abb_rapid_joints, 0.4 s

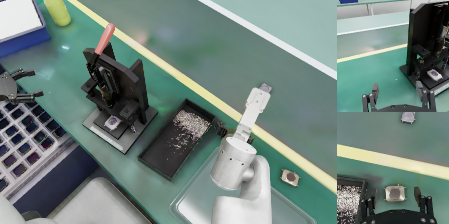R joints 29 35 -41 -90 66 49 -27, 554 -169 62, 62 17 -77, 27 -96 0, 70. L joints 63 10 -33 -126 -28 -6 -38, 259 313 164, 92 -29 -25, -30 -95 1, 71. Camera 234 -197 697, 34 30 -89, 66 -75 0
T_ROB_R: MoveAbsJ [29.5,34.9,-41.3,-89.8,65.7,48.8,-27.2], vmax, fine, tool0;
T_ROB_R: g_MoveTo 70.1;
T_ROB_L: MoveAbsJ [63.0,10.3,-33.2,-125.5,-27.6,-6.3,-37.6], vmax, fine, tool0;
T_ROB_L: g_MoveTo 70.6;

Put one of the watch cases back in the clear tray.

T_ROB_R: MoveAbsJ [29.1,34.2,-43.3,-86.6,63.1,45.4,-24.5], vmax, fine, tool0;
T_ROB_R: g_MoveTo 70.2;
